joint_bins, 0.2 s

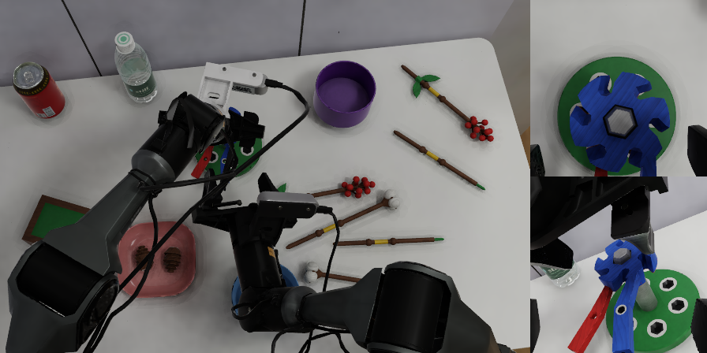R joints 66 118 -54 71 -65 -3, 343 4 150, 96 9 -26, -3 -90 -44, 86. L joints -36 124 -103 13 50 -25, 449 26 132, 40 -11 -91, -28 -96 0, 86. Camera 17 -1 1018, 35 -4 -94, -12 -99 0

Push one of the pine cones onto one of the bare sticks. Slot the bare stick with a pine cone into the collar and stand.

128 128 128 128 128 128 204 128 128 128 128 128 128 206
